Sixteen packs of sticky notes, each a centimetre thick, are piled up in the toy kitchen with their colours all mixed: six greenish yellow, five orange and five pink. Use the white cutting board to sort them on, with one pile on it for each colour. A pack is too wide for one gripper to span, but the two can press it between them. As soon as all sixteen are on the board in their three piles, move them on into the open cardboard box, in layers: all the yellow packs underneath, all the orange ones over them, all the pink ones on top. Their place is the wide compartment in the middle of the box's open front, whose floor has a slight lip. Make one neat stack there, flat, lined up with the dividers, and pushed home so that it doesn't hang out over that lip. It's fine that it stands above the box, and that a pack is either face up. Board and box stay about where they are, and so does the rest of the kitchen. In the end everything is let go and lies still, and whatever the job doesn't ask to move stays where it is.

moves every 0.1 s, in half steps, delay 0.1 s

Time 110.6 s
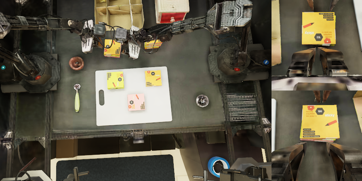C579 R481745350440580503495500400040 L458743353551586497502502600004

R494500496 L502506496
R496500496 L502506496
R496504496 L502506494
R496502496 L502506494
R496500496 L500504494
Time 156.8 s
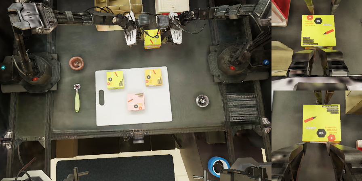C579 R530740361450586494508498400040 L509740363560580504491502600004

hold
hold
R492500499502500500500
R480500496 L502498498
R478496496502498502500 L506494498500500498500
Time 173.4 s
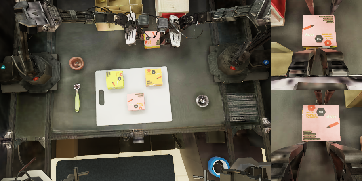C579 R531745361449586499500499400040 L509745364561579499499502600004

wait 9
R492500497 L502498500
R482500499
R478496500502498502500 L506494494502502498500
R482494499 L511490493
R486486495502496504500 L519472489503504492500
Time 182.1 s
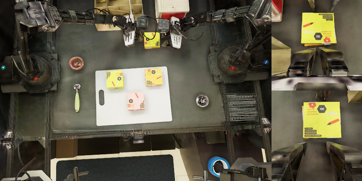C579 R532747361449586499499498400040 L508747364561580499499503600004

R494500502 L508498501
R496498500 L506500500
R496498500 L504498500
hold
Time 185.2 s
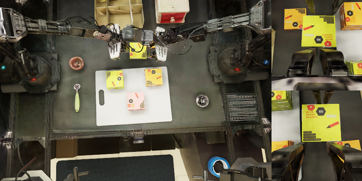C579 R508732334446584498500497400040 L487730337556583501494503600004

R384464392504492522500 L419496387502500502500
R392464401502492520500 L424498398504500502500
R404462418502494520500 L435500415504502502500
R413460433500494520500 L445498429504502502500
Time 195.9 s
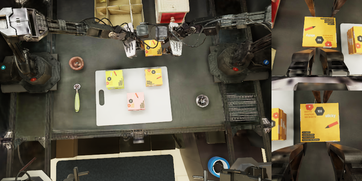C579 R530734340454589496504497400040 L509733341563577505489503599004

R490480373503494516500 L526462376504508494500
R487482389503494516500 L523472393504506494500
R490486403503494514500 L524482406502506494500
R486482423503494514500 L524480430502506494500
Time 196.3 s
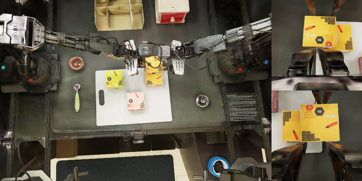C579 R531734322452587497502498400040 L510733324561579504490502599004

R481476438503494514500 L525478444502504494500
R483488461501494510500 L523482464501502492500
R488498471502492506500 L522486476501500492500
R487500485502494506500 L517494489501500492500
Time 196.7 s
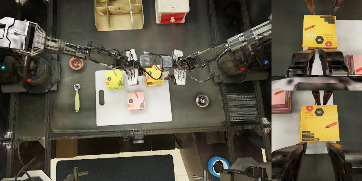C579 R531734313449586497503499400040 L511734314560580504491501600004

R487500489502496506500 L514496495500502494500
R489496493500496506500 L514494499500502494500
R488494495500496506500 L514490499499500492500
R488494495500496506500 L514488501499500492500
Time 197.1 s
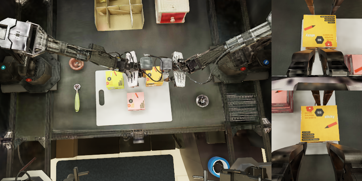C579 R531735312449586498503499400040 L510735313560580504492501600004

R490494497500496506500 L516484499499500492500
R488492495500496506500 L516486503499500492500
R490494497500496506500 L516484499499500492500
R488492495500496506500 L514486503499500492500
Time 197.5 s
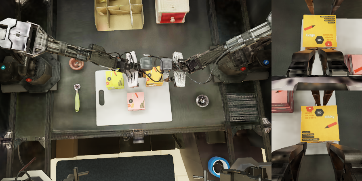C579 R531735312449586498504499400040 L510735313560580504491501600004

R488492497500496506500 L516484501499500492500
R488492497500496506500 L516486503499500492500
R490492497500496506500 L514484503499500492500
R488492499500498506500 L516484503499500492500
R488494499500498506500 L516486501501502492500
R490492499500496506500 L516484503501502492500
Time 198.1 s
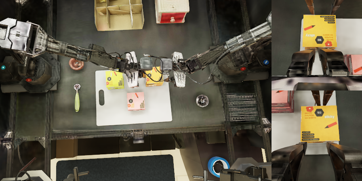C579 R531735312449586497504499400040 L510735313560580504491501600004

R488490497500496506500 L516484503501500492500
R490492499 L516486501501502492500
R490492499 L516484505501500490500
R488492499 L516486503499500492500
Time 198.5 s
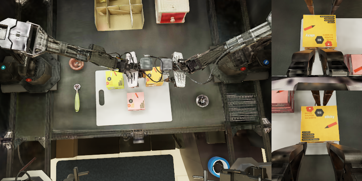C579 R531735312449586497504499400040 L510735313560580504492501600004

R490492499 L514484505499500492500
R488492499 L516484505499500492500
R488492499 L516484503499500492500
R490492499 L516484505499500492500
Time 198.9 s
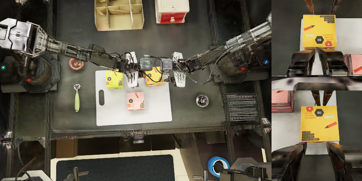C579 R531735312449586497504499400040 L510735313560580504492501600004

R490500499 L514492505501500492500
R490508499 L511500507501500492500
R488510501 L512502505499498492500
R490512499 L512502505499498492500
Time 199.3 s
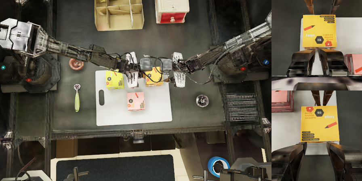C579 R531736312448586497504499400040 L510736313560580504492501600004

R488506501 L512496505499500492500
R490502499 L511492507499500492500
R498504502502496502500 L506496504500500496500
R504508504502496498500 L500502504500500498500
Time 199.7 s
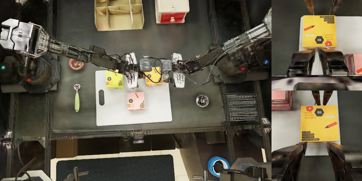C579 R531738312448585497504499400040 L510738313560580504492501600004

R512506503 L492496501
R522508504 L484488499
R530498504 L478484502
R532488505 L472480502
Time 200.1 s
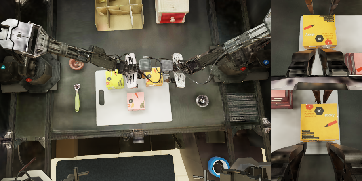C579 R532738312448586497505500400040 L509737313560580504492501600004

R516476501502500500491 L472474500
R496466494502498502491 L476468500
R471456490502496502494 L462456495
R449446486500496504500 L444452492500500502500
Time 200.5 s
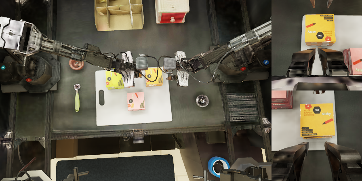C579 R533733312448585498505500400032 L505732313560580504491501600004

R427456484500498506500 L421464488500500506500
R411470485499500508500 L405476486499500508500
R399486488499500508500 L391496483501500510500
R391490485499498510500 L383504485501500508500
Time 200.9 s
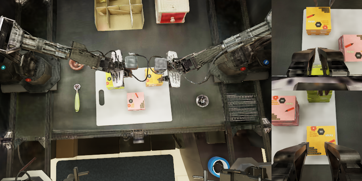C579 R519727309445583497505499400032 L491726311557582504491501600004

R393496485499498510500 L383510485501500510500
R393494485499500510500 L385512487499500510500
R401496486501500510500 L396518490499500510500
R411500489501498508500 L406520491501500508500
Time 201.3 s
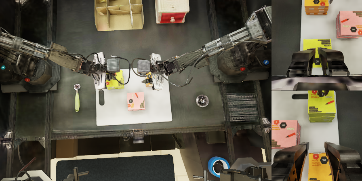C579 R501727306441581496506499400032 L472727308554584504491501600004

R426520492499498508500 L420546494501500508500
R440540495499500508500 L432568495501502508500
R464566499500500504500 L450586498501502508500
R482580503502498500500 L462592499502502506500
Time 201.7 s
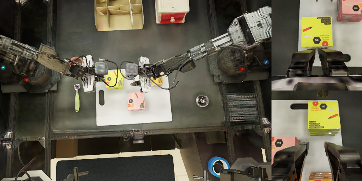C579 R491735305439579496505499400032 L461734307552586504491501600004

R492572503 L472586500504502506500
R500564504 L476578502504504506500
R496536502502498502500 L486558501504506506500
R490518501 L492540501504506504500
